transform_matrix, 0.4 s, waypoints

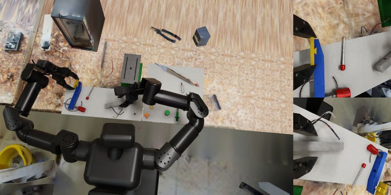R 330 59 65, -17 52 -84, 95 32 1, 49. L 409 370 59, -8 -43 -90, -98 19 -1, 60. Camera -20 -146 1445, 28 3 -96, 13 -99 0
right matrix: -0.268 0.949 -0.166 0.330 0.797 0.315 0.516 0.059 0.542 0.006 -0.840 0.065; gripper: 0.049
left matrix: -0.178 -0.981 -0.079 0.409 -0.881 0.194 -0.432 0.370 0.439 -0.007 -0.898 0.059; gripper: 0.060

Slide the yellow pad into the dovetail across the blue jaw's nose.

right matrix: -0.268 0.949 -0.166 0.330 0.797 0.315 0.515 0.059 0.541 0.005 -0.841 0.065; gripper: 0.050
left matrix: -0.176 -0.981 -0.078 0.409 -0.882 0.192 -0.431 0.371 0.438 -0.007 -0.899 0.055; gripper: 0.019
